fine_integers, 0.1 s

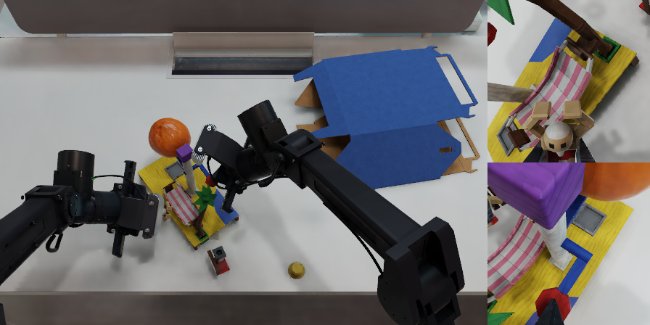R 437 72 115, 19 64 -75, 96 -29 0, 0. L 386 184 82, 30 -66 -68, -84 15 -52, 21. Camera -3 10 867, 53 1 -85, 1 -100 -1
43748,7156,11467,-20856,-15473,-7925,0,38564,18377,8152,15742,-22670,11771,2141

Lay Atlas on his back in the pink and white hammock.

43772,6972,11179,-21025,-15508,-7837,44,38284,18602,7570,15236,-25017,10442,0
